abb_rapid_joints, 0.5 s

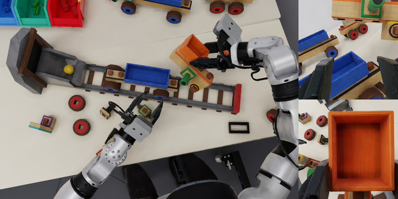R joints -92 -61 53 34 68 61 57, 369 -101 221, 30 78 -54, 73 -56 -40, 52. L joints -25 57 -30 -38 -38 13 5, 292 24 169, 71 -70 -1, -67 -67 -31, 43. Camera 138 62 822, 23 -4 -97, -17 -98 0
T_ROB_R: MoveAbsJ [-91.9,-61.3,52.6,34.2,67.5,61.2,57.4], vmax, fine, tool0;
T_ROB_R: g_MoveTo 51.9;
T_ROB_L: MoveAbsJ [-25.0,56.7,-30.4,-38.2,-37.7,13.4,4.9], vmax, fine, tool0;
T_ROB_L: g_MoveTo 43.2;

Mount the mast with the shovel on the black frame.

T_ROB_R: MoveAbsJ [-91.9,-61.3,52.6,34.2,67.4,61.2,57.4], vmax, fine, tool0;
T_ROB_R: g_MoveTo 10.9;
T_ROB_L: MoveAbsJ [5.4,77.7,-3.9,-39.2,-54.4,-2.9,-3.7], vmax, fine, tool0;
T_ROB_L: g_MoveTo 43.6;
